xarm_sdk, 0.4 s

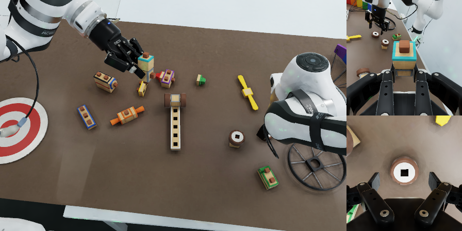R 431 -260 41, 0 0 -100, 78 -62 0, 80. L 455 141 269, -46 -77 -44, -88 30 38, 32. Camera -7 8 859, 49 6 -87, 10 -99 -1
right.set_servo_cartesian([431.4, -260.1, 41.2, 179.9, -0.1, 51.4])
right.set_gripper_position(781)
left.set_servo_cartesian([455.3, 141.3, 268.6, 139.6, -54.6, -74.4])
left.set_gripper_position(307)

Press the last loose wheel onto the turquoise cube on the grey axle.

right.set_servo_cartesian([430.7, -260.6, 21.9, 180.0, 0.0, 51.6])
right.set_gripper_position(783)
left.set_servo_cartesian([455.3, 141.3, 268.5, 139.6, -54.6, -74.4])
left.set_gripper_position(3)
